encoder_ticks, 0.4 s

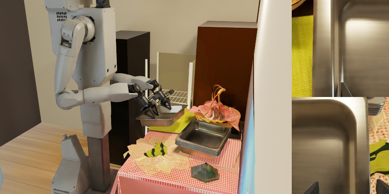R joints 14 -8 24 112 -32 -41 -48, 468 -92 184, 70 -11 -71, -15 -99 1, 59. L joints -15 9 -5 -104 7 45 6, 504 183 131, 67 -19 -72, -19 -98 8, 3. Torso joints -100. Base. Camera 890 -1651 900, -28 90 -34, 95 30 0
2209,1960,2325,3319,1680,1583,1505,59,1881,2147,1989,863,2129,2558,2116,3,-100,0,0,2048

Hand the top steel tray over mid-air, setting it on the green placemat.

2252,1997,2319,3388,1721,1536,1511,60,1884,2147,1989,862,2130,2558,2116,0,-100,0,0,2048
